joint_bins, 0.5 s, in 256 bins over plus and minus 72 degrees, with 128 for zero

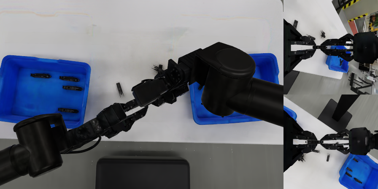R joints -88 -37 100 -106 -23 31 62, 391 -32 139, -18 28 -94, 86 51 -1, 13. L joints -33 58 -61 -131 55 37 7, 367 6 116, 40 -68 -61, -86 -51 0, 13. Camera 300 8 851, 14 0 -99, 2 -100 0

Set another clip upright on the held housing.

128 128 128 128 128 128 128 84 128 128 128 128 128 128 128 0
